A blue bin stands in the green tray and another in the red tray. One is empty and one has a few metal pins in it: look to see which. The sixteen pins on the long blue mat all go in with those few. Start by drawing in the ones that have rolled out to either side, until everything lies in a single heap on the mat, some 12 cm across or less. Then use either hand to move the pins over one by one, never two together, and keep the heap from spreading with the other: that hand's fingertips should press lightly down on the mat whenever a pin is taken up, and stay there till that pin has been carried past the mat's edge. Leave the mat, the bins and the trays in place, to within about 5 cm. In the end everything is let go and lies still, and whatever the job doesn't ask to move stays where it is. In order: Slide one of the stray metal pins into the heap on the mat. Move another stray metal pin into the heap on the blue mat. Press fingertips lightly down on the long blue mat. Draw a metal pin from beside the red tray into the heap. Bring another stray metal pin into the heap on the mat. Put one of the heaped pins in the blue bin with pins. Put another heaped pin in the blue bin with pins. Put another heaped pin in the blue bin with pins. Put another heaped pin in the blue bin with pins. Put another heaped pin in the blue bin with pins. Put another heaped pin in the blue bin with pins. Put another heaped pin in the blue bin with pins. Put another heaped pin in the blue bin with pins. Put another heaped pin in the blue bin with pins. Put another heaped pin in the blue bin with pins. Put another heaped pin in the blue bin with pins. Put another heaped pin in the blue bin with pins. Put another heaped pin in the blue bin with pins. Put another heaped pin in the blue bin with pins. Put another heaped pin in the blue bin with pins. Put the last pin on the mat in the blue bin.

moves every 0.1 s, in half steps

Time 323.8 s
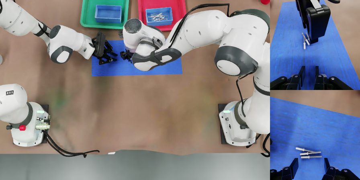C577 R499810362500600499597500525057e581670322 L474812365570571492488501401024e358688361

R498512504 L499504502
R498512504 L499504502
R498510504 L499504502
R498510504 L499504502
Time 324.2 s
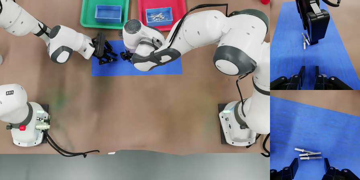C577 R499812362501600499597499525057e581671322 L474812365570571492488501401024e358688361

R498508504 L499504502
R498508504 L499504502
R497506505 L499504502
R497504505 L499504502
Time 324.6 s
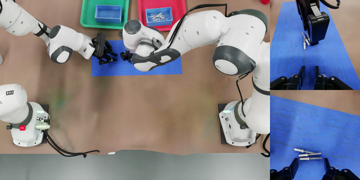C577 R499812362501600499597499525057e581671323 L474812365570571492488501401024e358688361

R497504505 L499504502
R497502505 L499504502
R498502504 L499504502
R498502504 L499504502
R498502504 L499504502
R498502504 L499504502
R498502504 L499504502
L499504502
L499504502
